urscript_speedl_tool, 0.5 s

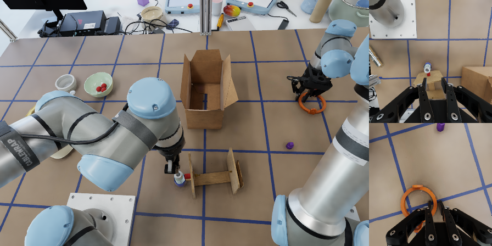R 440 759 530, -5 99 -14, -94 0 33, 26. L -70 580 211, 2 100 1, 6 -2 100, 45. Camera 775, -7 87 49, 100 8 0

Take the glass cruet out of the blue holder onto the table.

speedl(in_tool([0.000, 0.000, 0.000, 0.00, 0.00, 0.00]), a=5) # right
rq_move(188) # right
speedl(in_tool([0.001, -0.034, 0.031, 0.02, 0.03, -0.23]), a=5) # left
rq_move(126) # left
